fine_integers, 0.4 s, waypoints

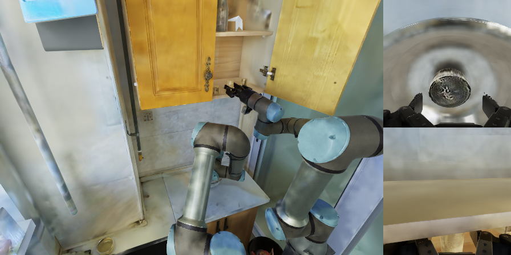R 580 -104 765, 97 18 14, -18 98 0, 59. L 667 -49 66, 38 0 -93, -1 100 0, 88. Camera -269 436 1055, 82 -31 -49, -35 -94 0
58009,-10365,76512,-1264,14219,1470,5875,66731,-4887,6565,-101,27559,-37,8760

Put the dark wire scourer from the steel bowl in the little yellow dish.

58011,-10356,76500,-1271,14221,1479,5827,67955,-5101,3040,-99,27597,-21,8755
